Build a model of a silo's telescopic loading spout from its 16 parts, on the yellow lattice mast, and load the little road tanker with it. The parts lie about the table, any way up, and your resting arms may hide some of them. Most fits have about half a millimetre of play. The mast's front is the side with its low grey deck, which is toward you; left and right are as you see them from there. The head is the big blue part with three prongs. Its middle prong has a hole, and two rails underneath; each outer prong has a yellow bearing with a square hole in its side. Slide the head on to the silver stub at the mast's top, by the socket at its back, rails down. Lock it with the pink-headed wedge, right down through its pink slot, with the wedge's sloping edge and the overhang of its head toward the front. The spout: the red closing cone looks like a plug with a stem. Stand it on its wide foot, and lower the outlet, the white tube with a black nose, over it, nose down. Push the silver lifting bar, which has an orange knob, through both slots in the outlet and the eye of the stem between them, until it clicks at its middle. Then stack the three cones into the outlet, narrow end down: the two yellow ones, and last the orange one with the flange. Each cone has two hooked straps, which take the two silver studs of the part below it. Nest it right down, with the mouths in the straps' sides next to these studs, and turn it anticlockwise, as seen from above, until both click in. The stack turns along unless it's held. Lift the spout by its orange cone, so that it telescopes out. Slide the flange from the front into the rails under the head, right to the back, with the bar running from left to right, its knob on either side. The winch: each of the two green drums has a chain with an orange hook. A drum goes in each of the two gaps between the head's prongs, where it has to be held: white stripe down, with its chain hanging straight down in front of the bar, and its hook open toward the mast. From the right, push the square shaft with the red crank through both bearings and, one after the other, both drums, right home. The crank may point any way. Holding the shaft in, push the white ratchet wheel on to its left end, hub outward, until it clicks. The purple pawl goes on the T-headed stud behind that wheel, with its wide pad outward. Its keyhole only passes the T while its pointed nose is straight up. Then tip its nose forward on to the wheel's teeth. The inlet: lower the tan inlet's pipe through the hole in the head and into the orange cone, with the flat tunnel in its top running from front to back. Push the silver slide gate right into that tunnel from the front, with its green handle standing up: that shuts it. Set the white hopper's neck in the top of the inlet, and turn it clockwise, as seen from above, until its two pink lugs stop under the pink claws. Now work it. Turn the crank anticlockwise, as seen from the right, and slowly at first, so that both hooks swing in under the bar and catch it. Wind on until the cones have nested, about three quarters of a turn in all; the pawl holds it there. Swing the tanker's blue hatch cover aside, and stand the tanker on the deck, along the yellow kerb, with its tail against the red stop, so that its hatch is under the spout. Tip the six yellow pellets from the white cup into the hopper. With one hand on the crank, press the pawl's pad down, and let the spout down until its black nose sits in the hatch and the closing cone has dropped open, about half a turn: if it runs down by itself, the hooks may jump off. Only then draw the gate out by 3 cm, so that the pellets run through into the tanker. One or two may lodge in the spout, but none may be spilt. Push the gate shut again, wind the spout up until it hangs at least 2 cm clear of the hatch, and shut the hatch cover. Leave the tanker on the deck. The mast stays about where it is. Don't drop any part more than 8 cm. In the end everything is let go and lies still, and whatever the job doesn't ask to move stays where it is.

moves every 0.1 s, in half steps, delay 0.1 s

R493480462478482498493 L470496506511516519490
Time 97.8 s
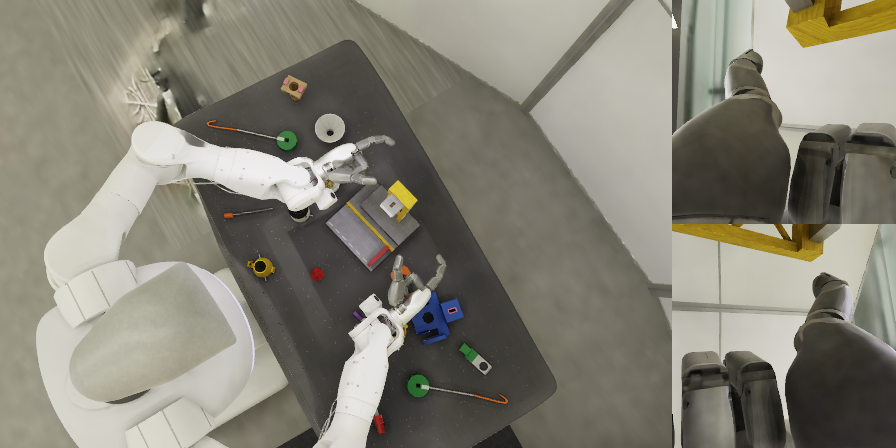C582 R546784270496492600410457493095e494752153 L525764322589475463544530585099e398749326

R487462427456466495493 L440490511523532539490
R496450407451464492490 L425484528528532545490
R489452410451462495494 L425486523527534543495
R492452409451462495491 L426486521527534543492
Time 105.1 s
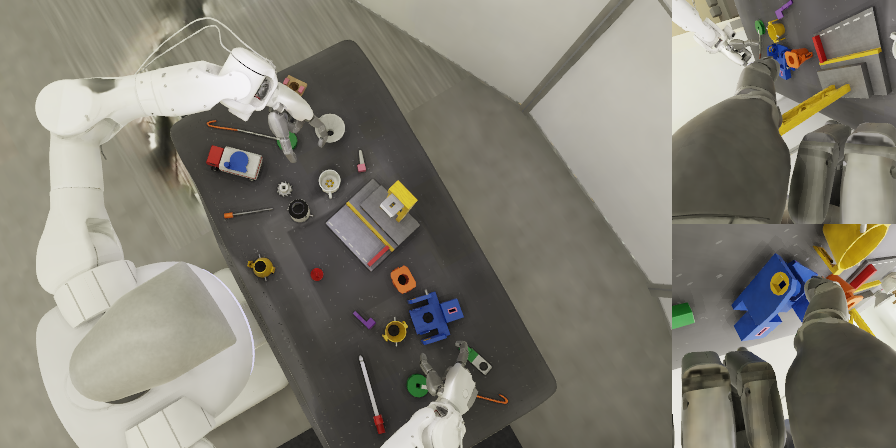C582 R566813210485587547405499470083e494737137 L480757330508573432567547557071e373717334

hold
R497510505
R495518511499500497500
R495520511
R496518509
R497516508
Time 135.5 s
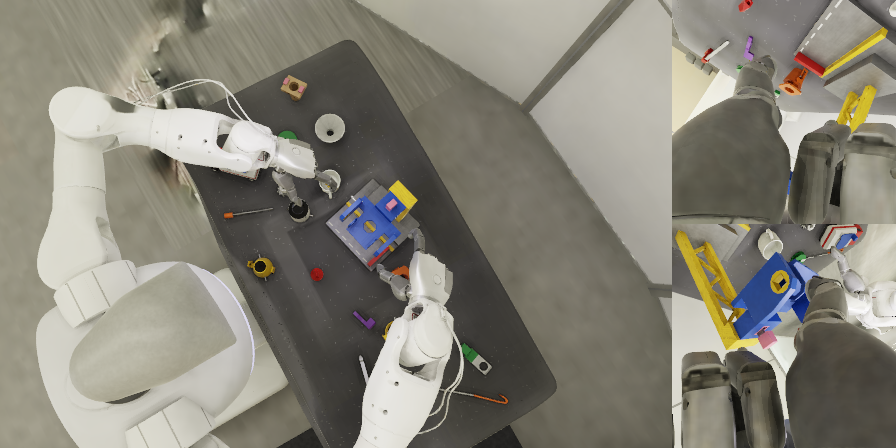C582 R532752268468588535427501431083e501717156 L483788311521589460592495538075e371726334

L443586499526516515500
L442584501527516517500
L467548500515508510500
L491512499
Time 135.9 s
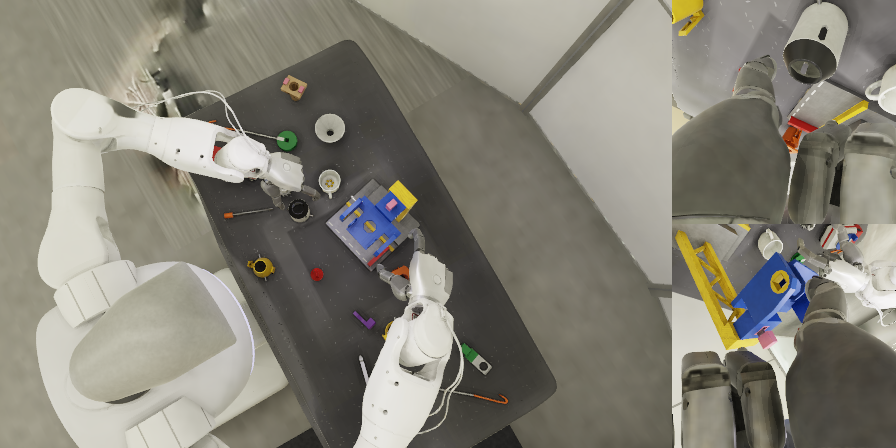C582 R532752268468588535427501431083e501717156 L472805311508597475596499528075e370728334

hold
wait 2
L500512496
L502522494
L502524494
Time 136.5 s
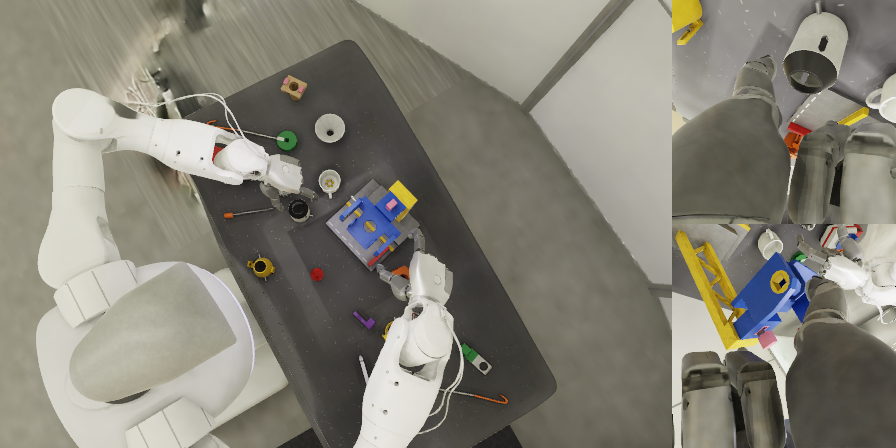C582 R532752268468588535427501431083e501717156 L471807311508597476596499527075e370728334

L503520495
L502518497
L499512497
L500512496
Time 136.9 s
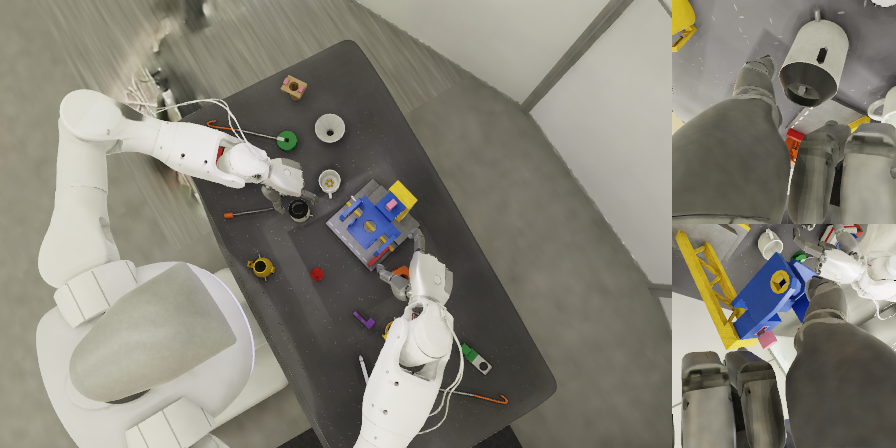C582 R532752268468588535427501431083e501717156 L472811310508597476596499527075e372730334

L502512497
L502512497499502502500
L502512497
L500512496
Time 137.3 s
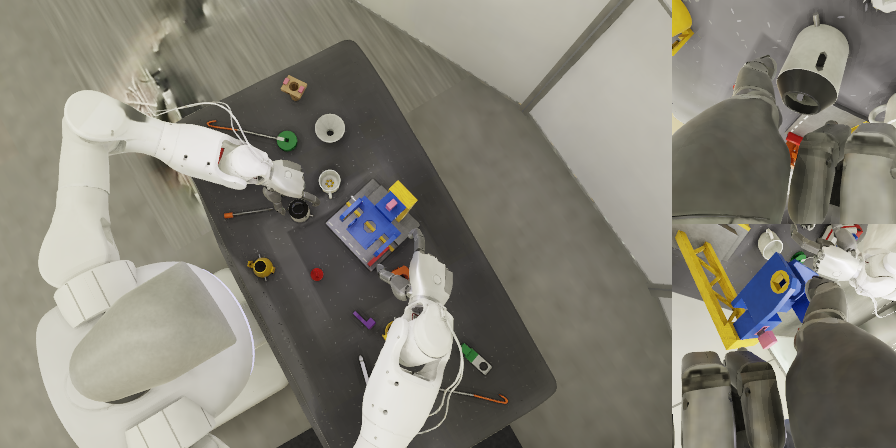C582 R532752268468588535427501431083e501717156 L472814309507597476596500527075e373730334

L499510497
L501510498
L501508498
L501508498
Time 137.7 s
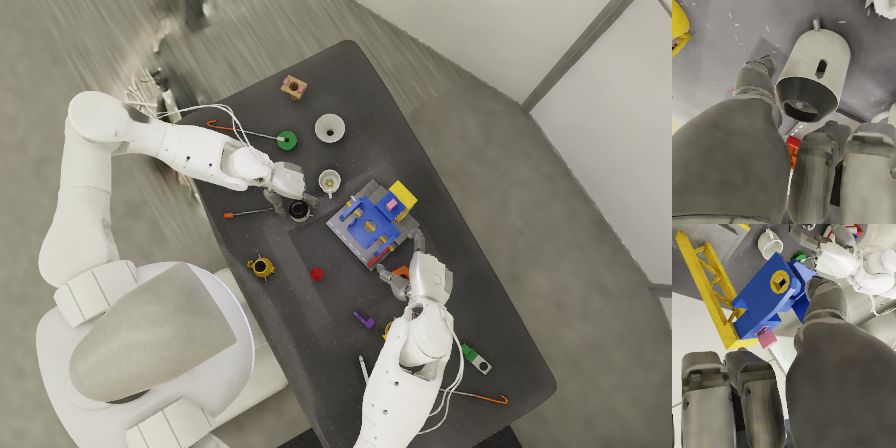C582 R532752268468588535427501431083e501717156 L472816309507597475596500527075e374731334

L501508498
L499506497
L501506498
L501506498
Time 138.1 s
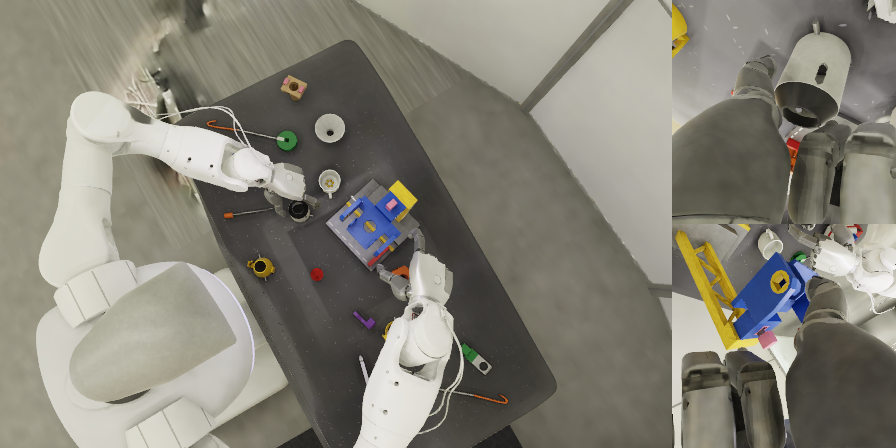C582 R532752268468588535427501431083e501717156 L472817308507597475596500527075e375732334

L501508498
L501508498
L499508497
L499508497
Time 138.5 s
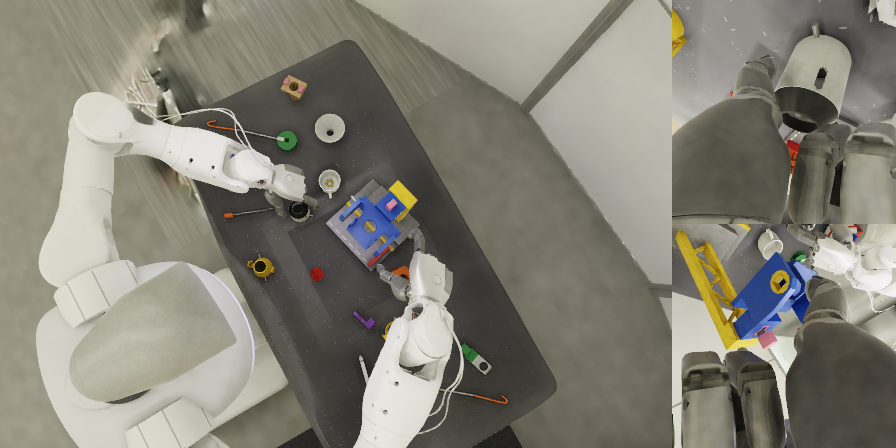C582 R532752268468588535427501431083e501717156 L472818308507597475596500527075e376732334

L500506500
L500502500498500499460
L500500500498500499460
L500500500500500500460
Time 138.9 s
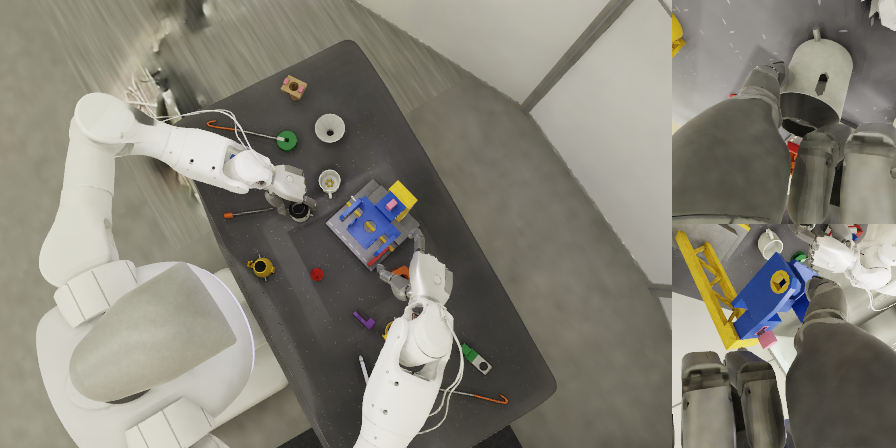C582 R532752268468588535427501431083e501717156 L472819308507597475596500527054e376733334

L500500500500500500460
L500500500500500500460
L500500500500500500460
hold
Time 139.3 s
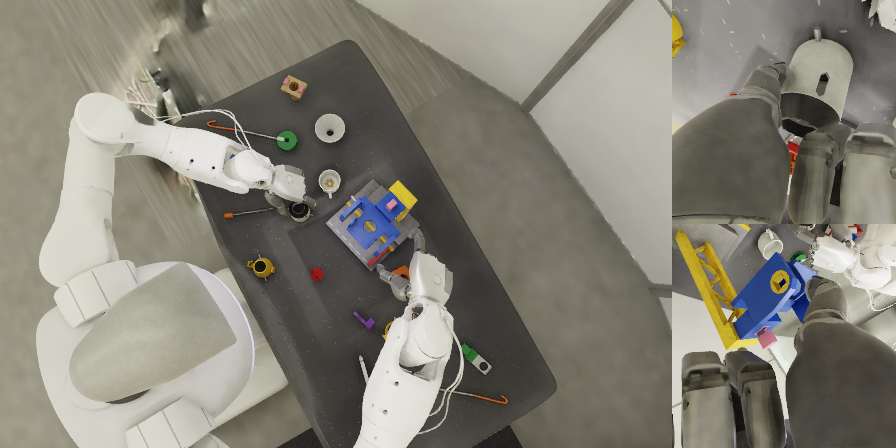C582 R532752268468588535427501431083e501718155 L472819308507597475596500527053e376732334

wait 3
R476490501513512525500 L501472498496498500490
R451480499523524549500 L500446496491496499490
R444478495523528556500 L501446491470484490490
R441472495525528557500 L501456484449472483490
R441472495525528557500 L499464483443468482490
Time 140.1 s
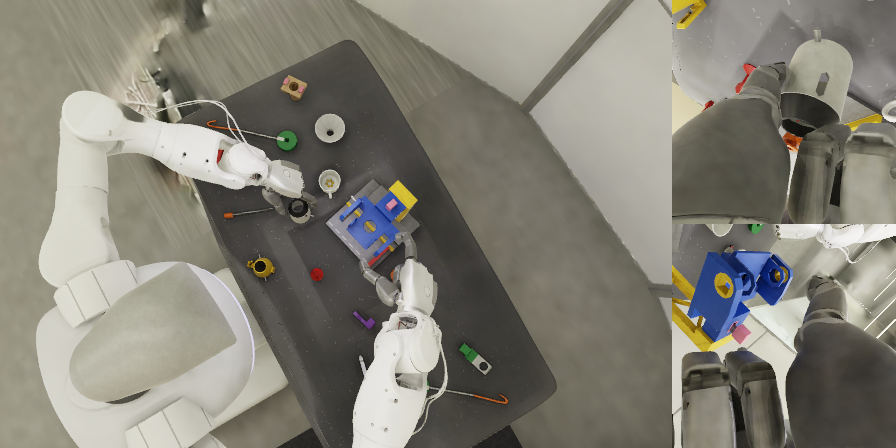C582 R521748268448566554420484443083e499722148 L473810306515590460594500535053e371731334

R440474497523528556500 L502464482443468482490
R438484500523526556495 L500464481443468482490
R437496502524526558495 L500464481444468483490
R435522505524526558500 L500464481444468483490
